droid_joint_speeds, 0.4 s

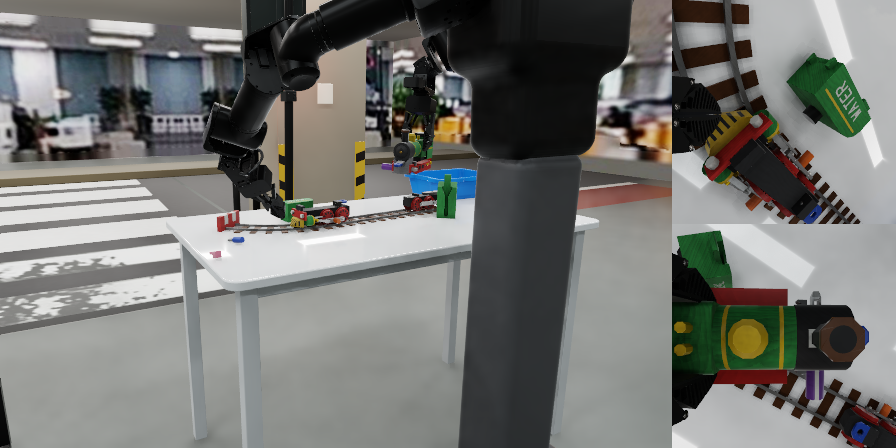R joints 71 -156 -45 -76 -38 -1 58, 523 -122 217, -6 16 -98, 84 54 4, 52. L joints 120 132 88 -46 69 14 -51, 536 323 61, 29 -64 -71, -65 -68 35, 0. Camera -729 828 344, 86 -46 -23, -47 -88 0

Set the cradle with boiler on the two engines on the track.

[0.46, -0.35, -0.19, 0.50, -0.44, 0.59, -0.19, 0.90, 0.00, 0.00, 0.00, 0.00, 0.00, 0.00, 0.00, 1.00]
